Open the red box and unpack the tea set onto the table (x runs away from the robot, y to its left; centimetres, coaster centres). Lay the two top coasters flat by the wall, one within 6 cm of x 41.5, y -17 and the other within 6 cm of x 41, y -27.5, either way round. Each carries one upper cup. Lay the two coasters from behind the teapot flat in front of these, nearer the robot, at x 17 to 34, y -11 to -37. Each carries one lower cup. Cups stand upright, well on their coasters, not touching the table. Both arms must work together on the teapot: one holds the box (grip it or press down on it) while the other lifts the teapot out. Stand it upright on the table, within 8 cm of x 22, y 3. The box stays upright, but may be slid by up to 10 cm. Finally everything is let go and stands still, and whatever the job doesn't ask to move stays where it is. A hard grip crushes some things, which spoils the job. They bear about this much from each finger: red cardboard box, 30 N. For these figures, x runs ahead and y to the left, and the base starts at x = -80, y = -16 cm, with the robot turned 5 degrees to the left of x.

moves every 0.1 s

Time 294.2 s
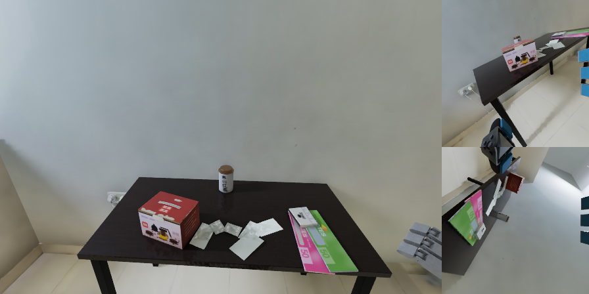C523 R619626343450535579501592460141e645629271 L384643340502536593600499499145e351627272 E500523

R499481484506483476500e520488507
R499485483504484478500e517489505
R498489482503485480500e516489504
R498492482502487482500e514491502
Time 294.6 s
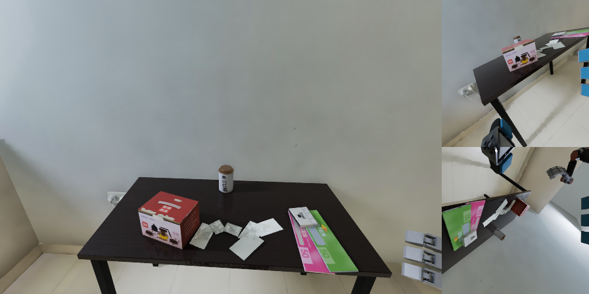C523 R618619334445550567545585473142e654623274 L384643340502536593600499499145e351627272 E500523

R499496483501489484500e511493501
R500498487501492487500e509494501
R499499490500495492500e506496500
R500500494500497496500e504498499
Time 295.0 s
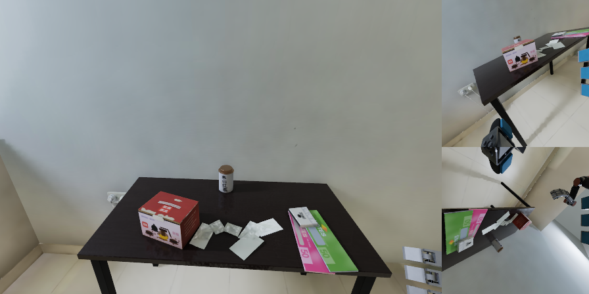C523 R618618329447559561560577479142e657621274 L384643340502536593600499499145e351627272 E500523

Re502498501
hold
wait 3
R502499500500501500500e502500497
R508497499500504500500e507500489
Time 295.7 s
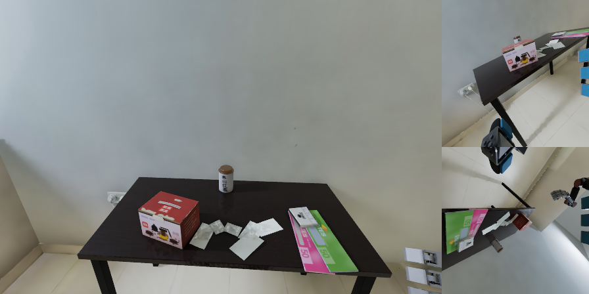C523 R619618328448559562561576479142e659621272 L384643340501536593600499499145e351627272 E500523

R517494496501508500500e514500477
R524490493501511501500e520498466
R528486490501513500500e525493458
R529481487501513499500e529487451
